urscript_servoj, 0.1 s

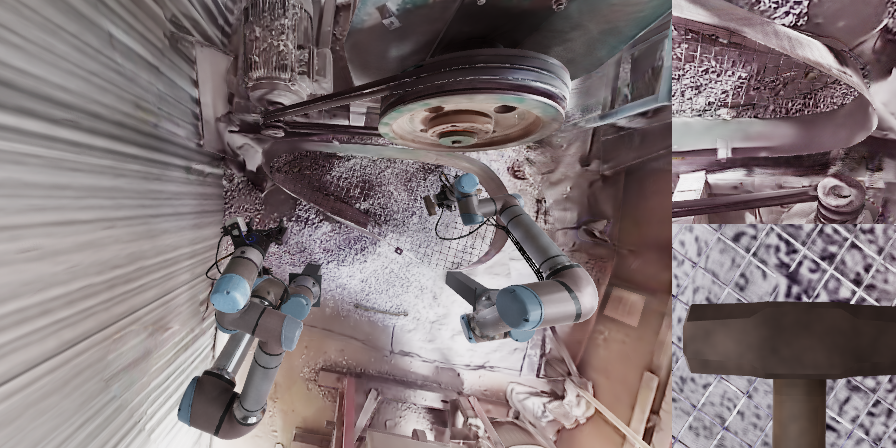R joints 104 -55 106 -127 -91 84, 479 -199 433, -22 -9 -97, 91 35 -24, 28. L joints 72 -126 111 -102 -80 -15, 374 516 926, 49 2 -87, 0 100 2, 88. Camera 452 265 1723, -9 4 -99, 7 -100 -5
servoj([1.8218, -0.9656, 1.8415, -2.2087, -1.5941, 1.4669]) # right
rq_move(174) # right
servoj([1.2588, -2.2017, 1.9357, -1.7741, -1.4045, -0.2597]) # left
rq_move(0) # left

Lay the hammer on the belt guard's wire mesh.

servoj([1.8202, -0.9492, 1.8532, -2.2370, -1.5943, 1.4658]) # right
rq_move(255) # right
